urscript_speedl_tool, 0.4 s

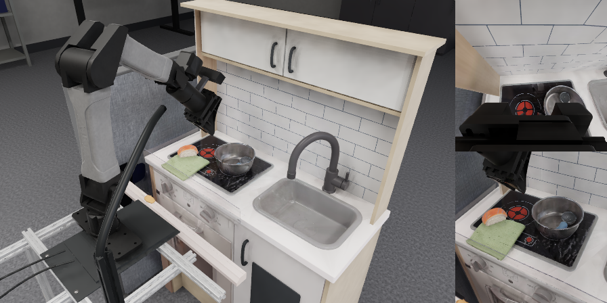R -58 525 939, 54 74 41, 65 -6 -76, 26. Camera 682, 0 54 84, 100 0 0

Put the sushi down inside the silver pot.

speedl(in_tool([-0.061, -0.076, -0.038, -0.27, -0.31, 0.54]), a=5)
rq_move(165)
